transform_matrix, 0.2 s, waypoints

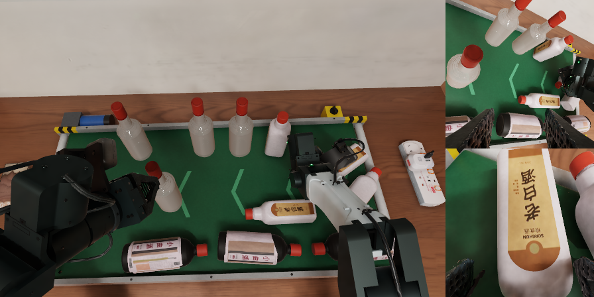R 416 -321 89, 41 -61 -68, -85 -52 -4, 80. L 261 104 378, 65 -37 -67, 5 -86 51, 43. Camera 78 -37 843, 48 1 -88, -1 -100 -2
right matrix: 0.333 -0.851 0.406 0.416 -0.597 -0.523 -0.608 -0.321 0.730 -0.040 -0.682 0.089; gripper: 0.080
left matrix: 0.762 0.049 0.645 0.261 0.364 -0.857 -0.365 0.104 0.535 0.513 -0.671 0.378; gripper: 0.043

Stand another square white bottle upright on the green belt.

right matrix: 0.376 -0.841 0.390 0.414 -0.582 -0.541 -0.607 -0.330 0.721 0.001 -0.693 0.070; gripper: 0.079
left matrix: 0.760 0.057 0.647 0.261 0.372 -0.855 -0.362 0.104 0.533 0.516 -0.671 0.379; gripper: 0.044
